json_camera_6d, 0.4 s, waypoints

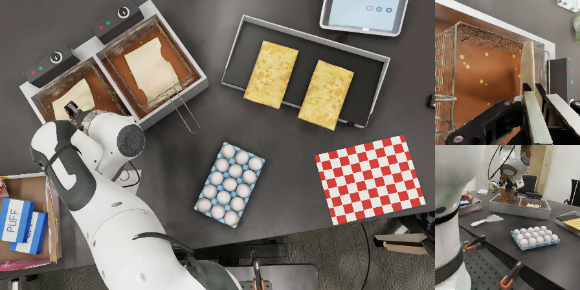R -408 -79 922, -66 -21 72, -45 -67 -60, 10. Camera 1072, -5 -13 -99
{"arm": {"position": [-0.408, -0.079, 0.922], "rotation": [-0.604, 0.717, -0.348, -0.445, -0.665, -0.599], "gripper": 0.010}}

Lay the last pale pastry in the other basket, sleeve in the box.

{"arm": {"position": [-0.405, -0.083, 0.937], "rotation": [-0.618, 0.712, -0.335, -0.431, -0.662, -0.613], "gripper": 0.000}}
